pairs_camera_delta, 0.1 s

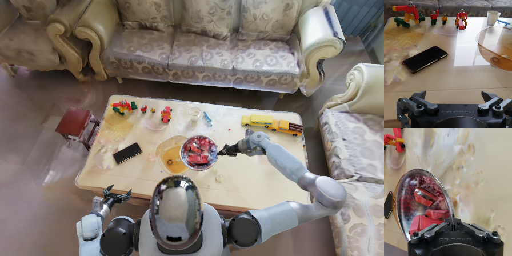R 148 150 1292, -59 29 75, 77 49 41, 2. L -374 317 1224, 20 -33 92, 97 17 -15, 103. Camera 1331, 1 -53 -85

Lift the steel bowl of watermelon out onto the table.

R: position x=+13 y=-4 z=-3 rotation rx=+0.3 ry=-0.2 rz=+0.3 grip=-2
